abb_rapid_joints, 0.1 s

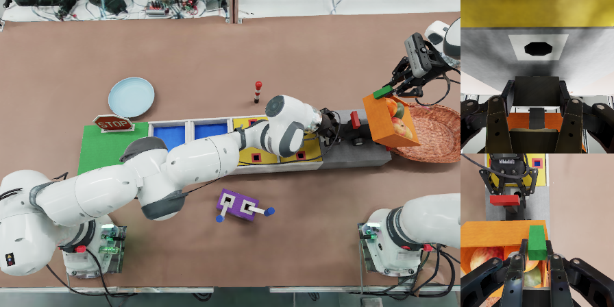R joints 3 -26 -9 -146 21 117 -105, 398 -477 287, 1 36 -93, 100 3 2, 23. L joints -75 76 11 -40 -58 158 -122, 333 -373 117, 4 -76 -65, 100 4 0, 51. Camera -80 9 1036, 34 2 -94, -1 -100 -2
T_ROB_R: MoveAbsJ [3.2,-26.5,-8.8,-146.1,20.8,116.9,-105.2], vmax, fine, tool0;
T_ROB_R: g_MoveTo 23.3;
T_ROB_L: MoveAbsJ [-74.8,76.0,10.9,-40.3,-58.1,158.0,-121.8], vmax, fine, tool0;
T_ROB_L: g_MoveTo 50.6;

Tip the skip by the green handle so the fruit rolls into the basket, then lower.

T_ROB_R: MoveAbsJ [4.2,-22.2,-16.5,-142.2,26.7,110.4,-114.4], vmax, fine, tool0;
T_ROB_R: g_MoveTo 0.2;
T_ROB_L: MoveAbsJ [-74.8,75.6,10.5,-40.8,-58.5,158.0,-121.4], vmax, fine, tool0;
T_ROB_L: g_MoveTo 10.5;
